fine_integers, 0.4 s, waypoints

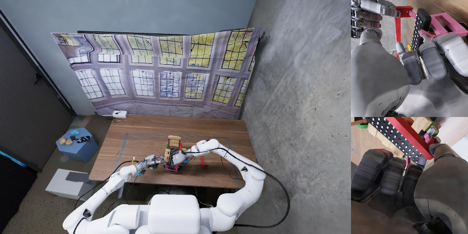R 376 -22 199, 20 -4 -98, -12 -99 2, 10, tips -48 -158 229, -46 -174 228, -23 -147 130, -4 -151 127, 16 -156 123. L 390 85 227, -24 -97 0, 69 -17 -70, 35, tips -70 144 224, -69 188 224, -30 149 127, -9 149 125, 11 154 120. Camera -87 5 1293, 65 0 -76, 2 -100 1
37571,-2165,19863,30875,-1863,3203,979,-4804,-15816,22883,-4620,-17406,22816,-2272,-14706,13012,-427,-15125,12740,1567,-15593,12339,39003,8480,22686,9808,17266,-19133,3511,-6995,14372,22371,-6884,18754,22368,-3011,14886,12723,-915,14923,12495,1053,15432,12016

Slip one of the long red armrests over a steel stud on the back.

37368,-2332,18816,30873,-1878,3921,0,-4798,-15811,22882,-4606,-17370,22801,-2272,-14706,13012,-424,-15117,12748,1567,-15593,12339,39009,8471,22707,9795,17272,-19141,3762,-6992,14401,22365,-6862,18696,22358,-3012,14887,12722,-915,14923,12494,1053,15432,12016
